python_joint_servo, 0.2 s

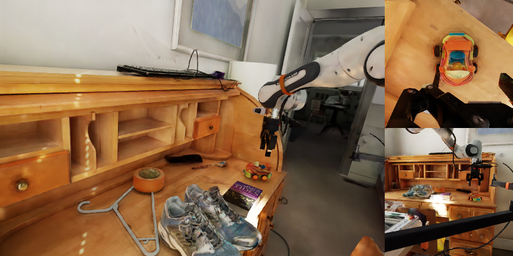R joints -42 53 -2 -67 4 122 -75, 564 -521 124, 1 0 -100, -50 87 -1, 83. Camera 362 466 456, 50 -83 -26, -84 -54 10
arm.servo_j([-0.731, 0.927, -0.031, -1.174, 0.061, 2.125, -1.312])
arm.gripper.move(0.083)

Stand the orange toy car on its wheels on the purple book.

arm.servo_j([-0.736, 1.008, -0.030, -1.059, 0.044, 2.079, -1.348])
